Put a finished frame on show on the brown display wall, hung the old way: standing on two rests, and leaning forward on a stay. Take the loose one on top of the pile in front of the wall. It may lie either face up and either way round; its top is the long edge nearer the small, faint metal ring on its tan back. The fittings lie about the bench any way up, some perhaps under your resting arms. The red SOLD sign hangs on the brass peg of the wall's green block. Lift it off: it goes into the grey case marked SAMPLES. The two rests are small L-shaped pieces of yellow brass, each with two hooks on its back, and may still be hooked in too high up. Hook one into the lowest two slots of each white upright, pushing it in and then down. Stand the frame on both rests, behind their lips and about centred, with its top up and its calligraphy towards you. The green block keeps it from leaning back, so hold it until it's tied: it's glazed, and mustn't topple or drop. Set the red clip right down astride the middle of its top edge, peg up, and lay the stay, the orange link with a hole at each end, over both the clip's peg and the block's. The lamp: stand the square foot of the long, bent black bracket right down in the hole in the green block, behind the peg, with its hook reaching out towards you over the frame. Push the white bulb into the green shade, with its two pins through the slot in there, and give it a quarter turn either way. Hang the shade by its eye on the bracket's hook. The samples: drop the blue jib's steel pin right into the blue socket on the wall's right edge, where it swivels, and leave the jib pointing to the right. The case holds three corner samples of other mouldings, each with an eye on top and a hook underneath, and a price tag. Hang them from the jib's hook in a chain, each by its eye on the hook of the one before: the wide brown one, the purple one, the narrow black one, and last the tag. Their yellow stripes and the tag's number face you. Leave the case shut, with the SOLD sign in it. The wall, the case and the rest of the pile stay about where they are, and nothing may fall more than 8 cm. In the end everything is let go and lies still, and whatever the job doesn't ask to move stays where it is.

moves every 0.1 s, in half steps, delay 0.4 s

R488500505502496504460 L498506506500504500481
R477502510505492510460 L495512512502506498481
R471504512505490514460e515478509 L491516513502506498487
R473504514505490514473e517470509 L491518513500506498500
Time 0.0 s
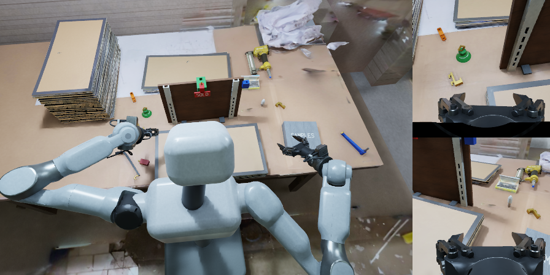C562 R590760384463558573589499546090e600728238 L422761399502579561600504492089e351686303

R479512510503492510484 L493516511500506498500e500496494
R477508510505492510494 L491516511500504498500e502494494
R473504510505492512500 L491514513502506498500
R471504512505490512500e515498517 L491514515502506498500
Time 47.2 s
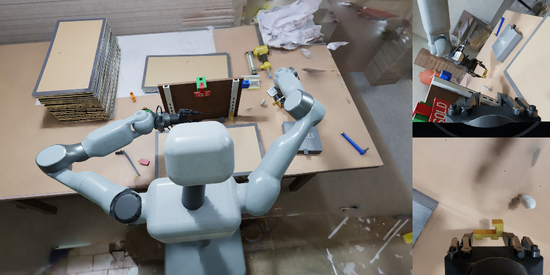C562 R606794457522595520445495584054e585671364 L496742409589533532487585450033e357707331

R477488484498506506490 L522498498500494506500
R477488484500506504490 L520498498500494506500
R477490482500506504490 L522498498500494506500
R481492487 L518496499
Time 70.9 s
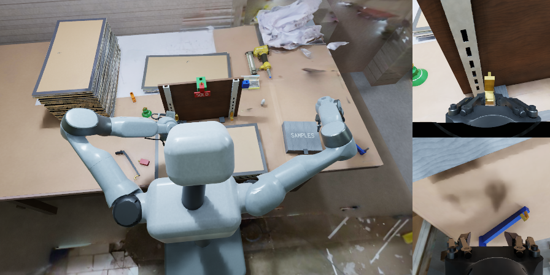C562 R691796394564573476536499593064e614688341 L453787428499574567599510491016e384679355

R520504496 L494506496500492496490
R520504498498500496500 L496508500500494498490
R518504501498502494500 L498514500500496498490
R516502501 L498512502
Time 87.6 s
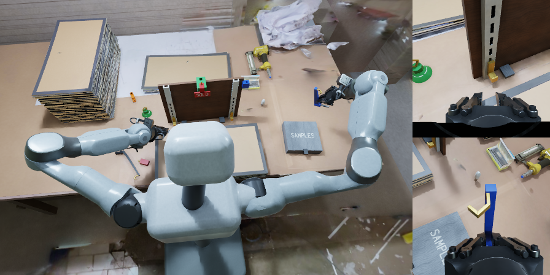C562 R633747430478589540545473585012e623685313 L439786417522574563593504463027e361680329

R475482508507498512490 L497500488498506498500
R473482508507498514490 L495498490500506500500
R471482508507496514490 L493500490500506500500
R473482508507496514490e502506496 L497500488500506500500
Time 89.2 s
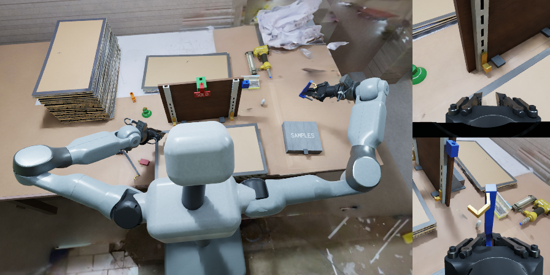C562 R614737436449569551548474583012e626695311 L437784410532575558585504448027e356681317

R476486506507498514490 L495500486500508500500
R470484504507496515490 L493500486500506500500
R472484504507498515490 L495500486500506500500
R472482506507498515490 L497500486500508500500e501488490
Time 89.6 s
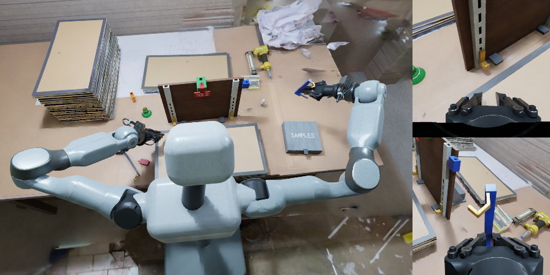C562 R608734437442561553549474583012e626699310 L436784408535575556583504444027e355681314

R470480506509496513490 L497500486498506500500e503484492
R474484504507496514490 L493500488500506502500
R472484504507498515490e497566510 L495500488500508500500
R472484504507498515490e495564508 L497502484498508500500
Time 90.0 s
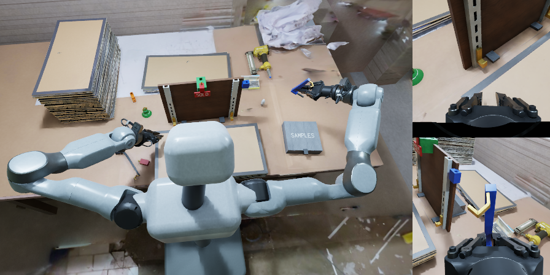C562 R603731438435553555550475583012e627706310 L435784406538575555580504440027e354681311

R466476507511496519490e496536500 L493500488500506500500
R478490504507498512490 L493500490500506500500e503488492
R478490504505498514490 L495502488500506500500e506482494
R474486504507498515490e498512498 L493500488500506500500
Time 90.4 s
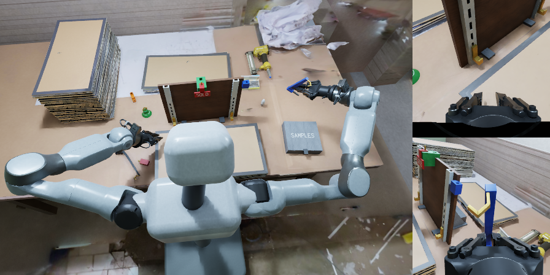C562 R598728439430544556551476583012e626716312 L434784403540575552576504435027e354679309

R472486504507498515490e500510496 L493502486500506500500
R474492502505496514490 L493500488500508500500
R478492504505498512490 L495500488500506500500
R490496503 L496500496
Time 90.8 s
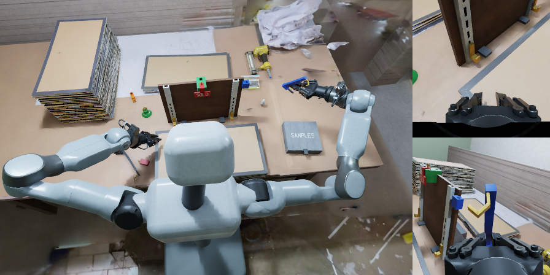C562 R592725440425533557552477582012e626722312 L433784401543575550573504432027e354678307

R496496498 Le504490504
R502496500 Le504488506
R500496500
hold
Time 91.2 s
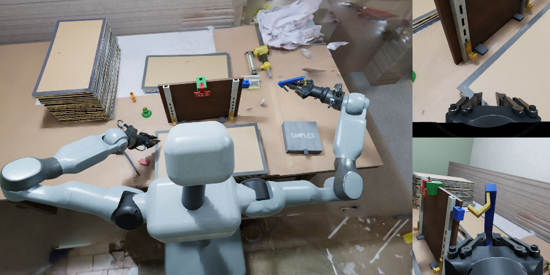C562 R588723441421524557553478582012e625725312 L432784399545575549570504429027e354678304

hold
hold
hold
hold
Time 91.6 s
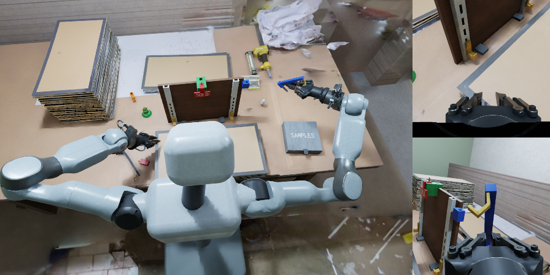C562 R588722441421523557553479582012e625726312 L432784399545575549570504429027e354677304

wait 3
R500488506506498506490 L498500494498504500500
R501478512513498509490 L495500488498508500500
R503478516513500511490 L491500489500508502500
R501476516513498513490e497504512 L491502489500506500500
R495478514513498511490e497508514 L493500488500506500500
R491480513510500505490 L493500490500506500500
R485476511513498507490 L493500490500508500500
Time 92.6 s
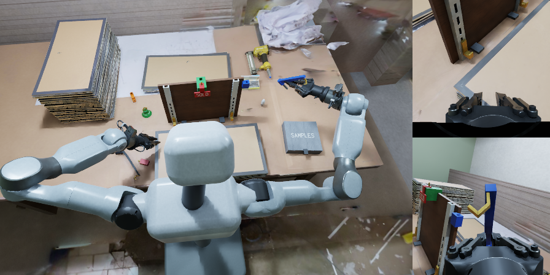C562 R587719442420517557553476581012e625725313 L432784397547576546567504426027e354677303

R483478511513496507490 L491502491500508500500
R483480511513496507490 L491502493502506502500
R488486507508498505490 L494500496
R484492503506498504490 L498500494500502500500
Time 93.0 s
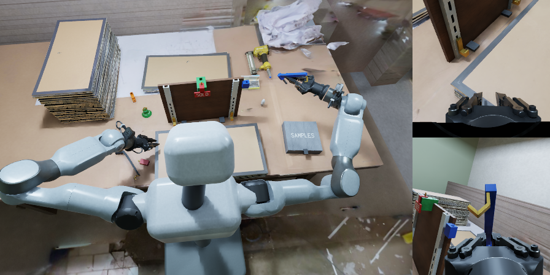C562 R586713445419506558554472579012e624727315 L431784394549576543563503422027e353677301

R478490504508496503490 L497500492500504500500
R472486502510496503490e485532517 L495502492500506500500
R470488504510496503490e485534519 L494500494
R470484502510494505490 L492502495500504500500
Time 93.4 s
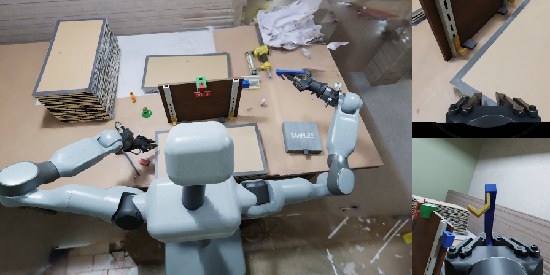C562 R583710447417499556553468578012e623732319 L430784393550576542560504420027e353677299

R470486504508494505490 L494502494500506500500e504492500
R472490502508496503490 L494502494e504492500
R470494500508496503490 L492500495500504502500
R470496496506494504490 L495500492500506502500
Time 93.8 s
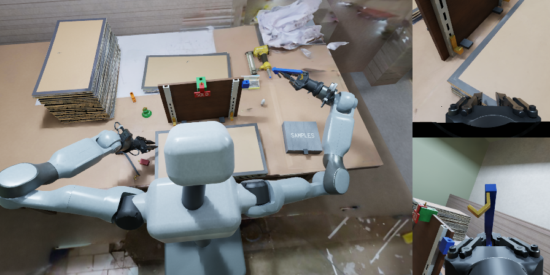C562 R579707447416494554552463577012e621736321 L430785391552576540557504418027e353677298

R470496496506494506490 L494502494500506502500
R468496496506494506490e483528515 L494502494
R468498496506494506490e483528515 L492502495500504500500
R467494494506492506490 L494502494500506500500
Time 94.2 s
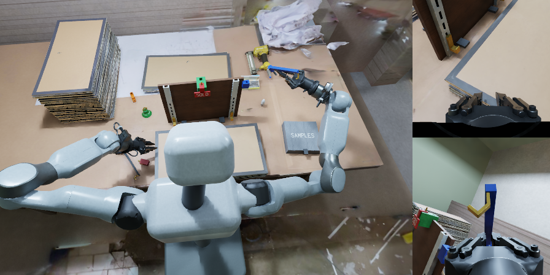C562 R573705447415489551551460576012e619739323 L429785389553576538554503416027e354676298

R467494494506492504490 L492502497
R476496496504496504490 L494500496500502502500
R475498494502496506490 L496502494500504502500
R473498492505494508490 L497502492500506500500
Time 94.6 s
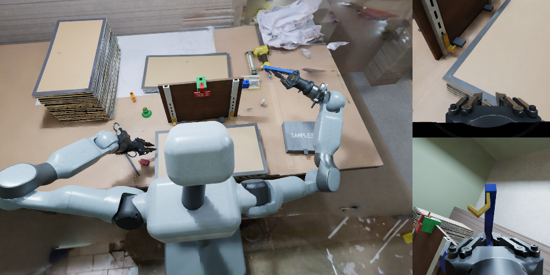C562 R568704446413485547549458577012e617744325 L429785387555576536551503414027e354676297

R469498490505492508490 L495502492500506500500
R469500488503492508490 L492502495500504502500
R467498488505492508490 L492502495500504502500
R469500490505492508490 L494502494500506500500
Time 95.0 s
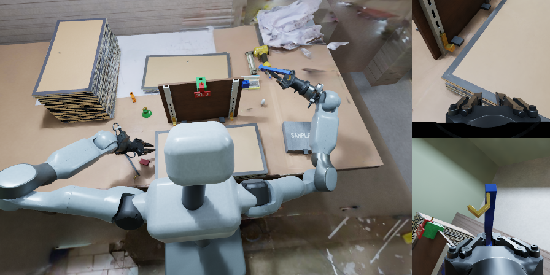C562 R563703445412481544547457577012e615746327 L428785386555576534549504413027e354675297

R471500492503494508490 L494502494
R471498488501492512490 L491504493500506502500
R471498486501492516490e478534504 L491504491500508502500
R471498486501492516490 L489504491500508502500
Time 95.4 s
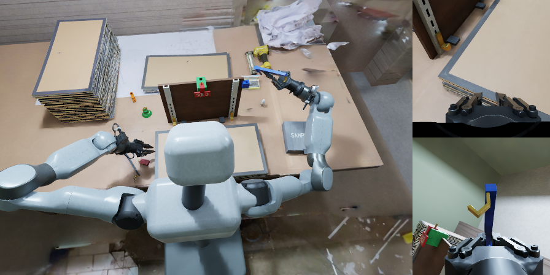C562 R557702443411475539546457578012e613750328 L428786385557576532546503411027e354675296

R473496486501492516490 L489504489500508500500
R481496491501494512490 L492504495
R483496493497496518490 L489506491500508502500
R483494491496496526490 L489508483500512502500
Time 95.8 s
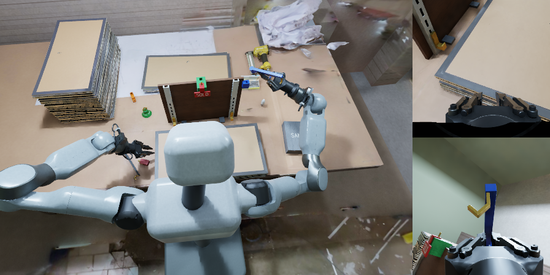C562 R552701440412467534545460579012e610754329 L427786383558576529541503409027e354675296

R483502491496494522490 L487508487500510502500
R492504499492496525490 L492504495
R502500504488500531490 L494500500
R504510506486502527490
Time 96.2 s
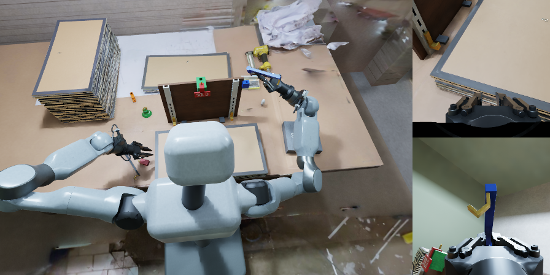C562 R548699438415457531547466581012e606760328 L426787380560576525535504406027e354674295

R507514508486502521490
R509510507487504519490
R504508504491502513490
R500512500494500506490
